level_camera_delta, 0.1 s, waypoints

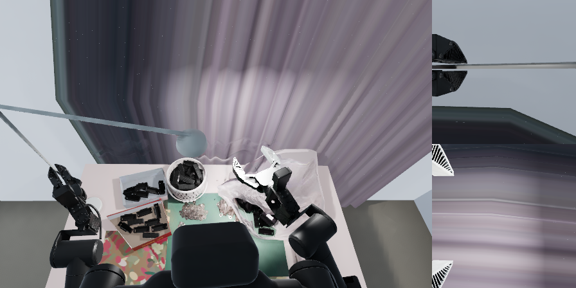R 141 720 496, -45 3 89, 89 -1 45, 108. L -527 798 444, -66 -5 75, 75 -2 66, 12. Camera 1131, 4 81 58, 100 -5 0

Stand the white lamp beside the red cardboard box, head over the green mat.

R500500500499498500501 L501511502497501500488
